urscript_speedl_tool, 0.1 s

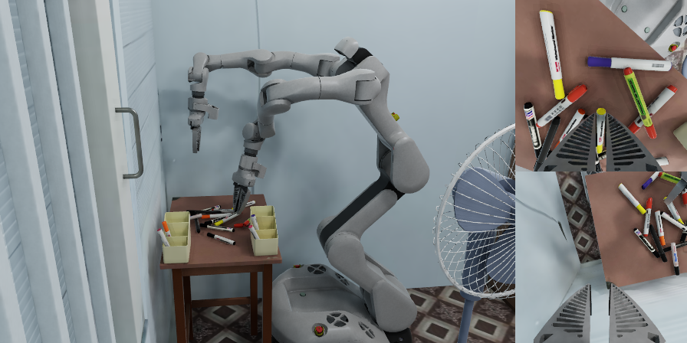R -281 642 2061, -8 100 -5, -10 -6 -99, 32. L -83 828 1795, -22 96 -19, 66 0 -75, 14. Camera 870, 0 34 94, 100 0 0

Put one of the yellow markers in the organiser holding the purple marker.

speedl(in_tool([0.000, 0.000, 0.000, 0.00, 0.00, 0.00]), a=5) # right
rq_move(187) # right
speedl(in_tool([-0.019, 0.000, -0.076, 0.03, 0.68, -0.04]), a=5) # left
rq_move(255) # left
